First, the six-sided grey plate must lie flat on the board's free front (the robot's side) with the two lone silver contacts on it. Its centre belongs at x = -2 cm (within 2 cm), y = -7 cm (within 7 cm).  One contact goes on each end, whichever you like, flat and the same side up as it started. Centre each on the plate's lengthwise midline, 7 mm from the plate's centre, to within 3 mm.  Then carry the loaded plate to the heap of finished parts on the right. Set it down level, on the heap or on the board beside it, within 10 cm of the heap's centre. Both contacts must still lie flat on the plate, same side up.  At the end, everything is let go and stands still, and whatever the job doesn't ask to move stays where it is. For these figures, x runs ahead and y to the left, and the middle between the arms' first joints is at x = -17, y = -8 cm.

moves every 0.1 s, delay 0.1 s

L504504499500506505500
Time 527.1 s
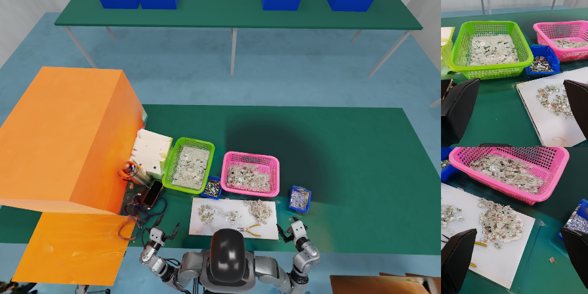C563 R578738275472559576593497537082e577736212 L441742277540525588592497460082e454751214

L509507498500513510500
L513510497501518514460
L513511497501519516460e493489488
L514512497500518516460e492487486
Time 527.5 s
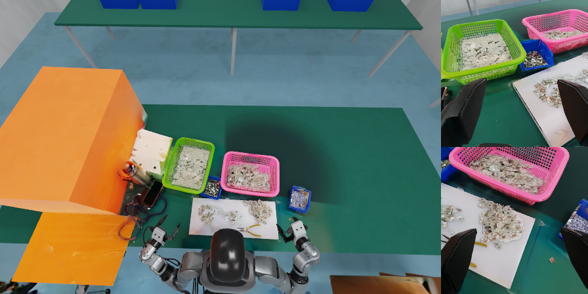C563 R578738275472559576593497537082e577736212 L444744276549529582585507447059e454751213

L516511497501519515477
L512505500502513509489
L511507498501513510500
L511508498500514512500e490488492
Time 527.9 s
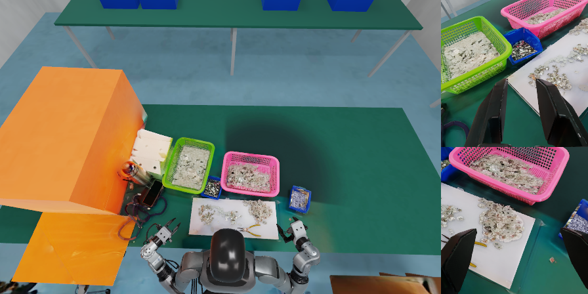C563 R578738275472559576593497537082e577736212 L449747275559536573571519433027e451747210

L510507498501512510500e490485489
L511507498501512509500
L513506499502513509500
L511506498501512509500
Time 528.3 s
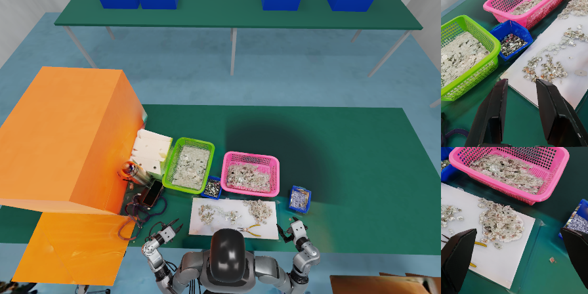C563 R578738275472559576593497537082e577736212 L452750274564543564558528423026e448744208

L511507497501512511500e489486495
L512508497501513511500e487483494
L511506497501512509500
L512505499502512508500
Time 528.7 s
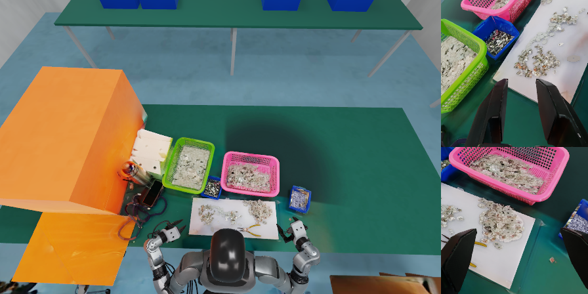C563 R578738275472559576593497537082e577736212 L456753273566552554542535416026e445740207

L512508498501513510500
L511507498501512510500e487484499
L512507497501513511500e485481499
L513508497501514511500
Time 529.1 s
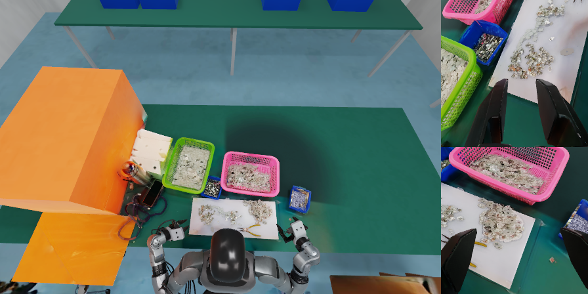C563 R578738275472559576593497537082e577736212 L459756273567559545525539411026e442738208

L513505499502512508500
L512507499501512509500e489488505
L512508498501513511500e487486506
L512507497501512510500
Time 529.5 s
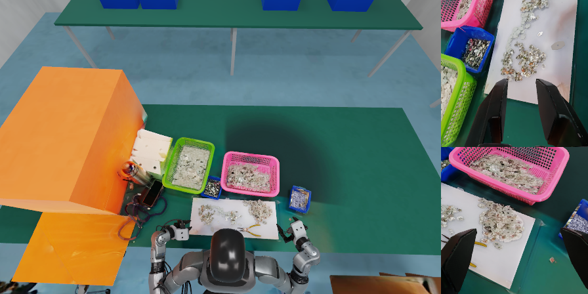C563 R578738275472559576593497537082e577736212 L463759272566566536507542409026e438734209

L512507498502512509500
L512508498501513510500
L511507498501512510500
L511508498501512510500e490490511
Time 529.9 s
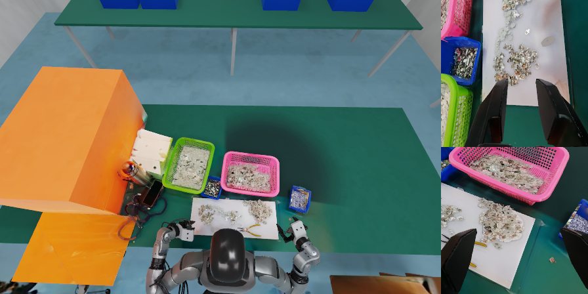C563 R578738275472559576593497537082e577736212 L468761271563573527488543410026e435731213

L512508498501512511500e489489513
L511507498501512510500
L511508498500511509500
L511509499501512510500
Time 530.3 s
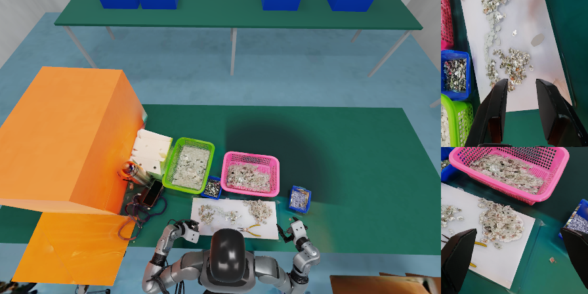C563 R578738275472559576593497537082e577736212 L471764270557580518470541414026e432728217

L510508499500511509500
L510508498500512510500
L511509497500513511500
L509508497501511510500
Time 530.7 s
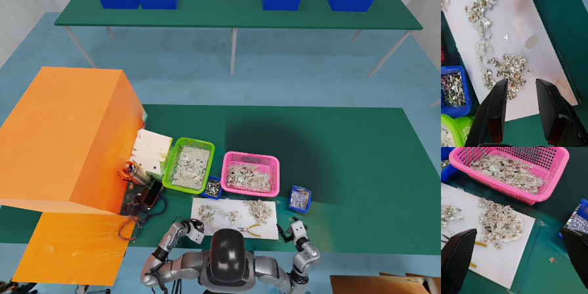C563 R578738275472559576593497537082e577736212 L475767270549586511453537420026e429727224

L510509497500511510500
L511510497500513511500
L508509497500511509500
L508512493498511510500
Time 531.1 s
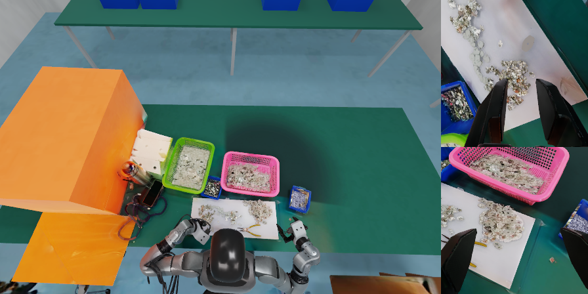C563 R578738275472559576593497537082e577736212 L479769270540592506436532430026e428726233

L508512494499513512500
L507508497500511510500
L506511492498511511500
L506511494498512512500
